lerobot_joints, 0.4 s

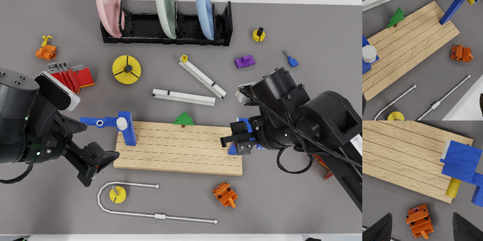R joints 32 76 87 -78 -2 19, 242 -153 240, 28 20 -94, 26 -96 -13, 46. L joints -30 67 93 -79 21 2, 195 128 329, 31 -57 -76, -66 -71 26, 86. Camera -5 9 853, 42 -4 -91, 0 -100 4
{"right_j1.pos": 32.2, "right_j2.pos": 76.1, "right_j3.pos": 86.9, "right_j4.pos": -77.8, "right_j5.pos": -2.5, "right_j6.pos": 19.2, "right_grip.pos": 53, "left_j1.pos": -30.5, "left_j2.pos": 66.6, "left_j3.pos": 93.3, "left_j4.pos": -78.6, "left_j5.pos": 20.7, "left_j6.pos": 1.6, "left_grip.pos": 100}

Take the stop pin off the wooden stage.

{"right_j1.pos": 32.3, "right_j2.pos": 78.6, "right_j3.pos": 83.9, "right_j4.pos": -76.2, "right_j5.pos": 2.9, "right_j6.pos": 28.5, "right_grip.pos": 42, "left_j1.pos": -30.5, "left_j2.pos": 66.6, "left_j3.pos": 93.3, "left_j4.pos": -78.6, "left_j5.pos": 20.7, "left_j6.pos": 1.6, "left_grip.pos": 100}
